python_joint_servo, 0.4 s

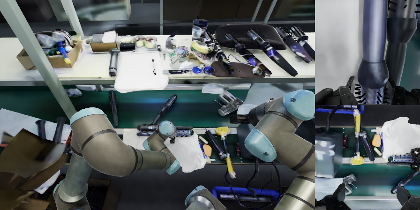R joints 44 -127 111 -96 -71 -42, 372 -367 427, 47 0 -88, -1 100 -1, 88. L joints 37 -58 112 -170 -76 40, 552 -97 32, 45 -18 -87, 89 6 45, 57. Camera -48 -27 997, 67 4 -74, 4 -100 -2
right.servo_j([0.776, -2.223, 1.943, -1.671, -1.239, -0.729])
right.gripper.move(0.088)
left.servo_j([0.650, -1.019, 1.962, -2.964, -1.332, 0.700])
left.gripper.move(0.057)

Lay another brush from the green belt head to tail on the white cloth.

left.servo_j([0.650, -1.010, 1.962, -2.975, -1.333, 0.700])
left.gripper.move(0.017)
